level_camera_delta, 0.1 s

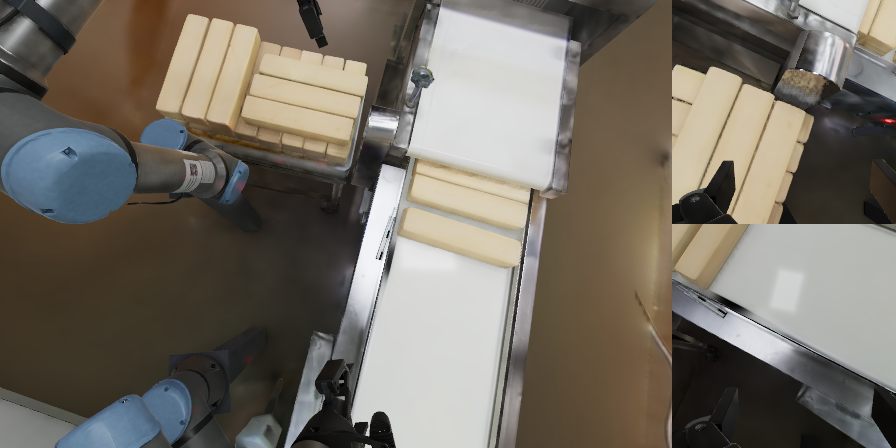R 64 554 -171, 37 91 18, 23 10 -97, 87. L 1 605 549, 37 92 -12, 14 -18 -97, 88. Camera 969, 6 98 19, 100 -6 0

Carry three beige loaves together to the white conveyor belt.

R507510578507489507500 L505533550487497505500
